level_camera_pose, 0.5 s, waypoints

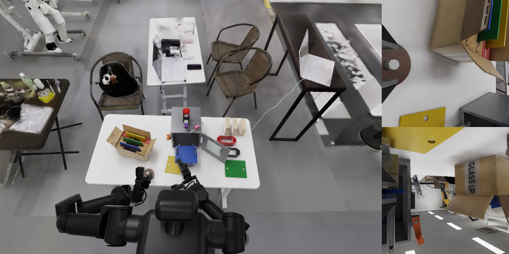R -52 1290 576, -48 0 88, 0 -100 0, 14. L -263 1304 489, 5 65 76, 100 0 -6, 40. Camera 1380, 2 83 56, 100 -2 0
R487823394452500588500400500014 L434826372505565576600500494040

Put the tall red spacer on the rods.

R492823384456501590507400504016
